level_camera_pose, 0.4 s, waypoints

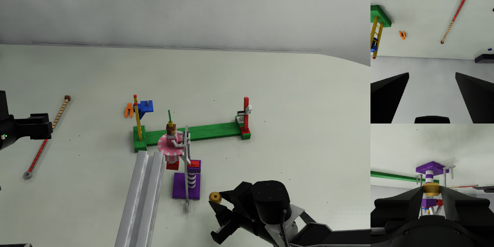R 75 628 323, -56 54 63, -74 2 -68, 30. L -330 449 409, -4 58 81, -100 1 -5, 75. Camera 708, 0 75 67, 100 0 0
R519657331444554563426502432030 L417612352496558581400501495075

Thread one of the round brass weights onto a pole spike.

R506655330442551564427502432000 L417612352496558581400501495077
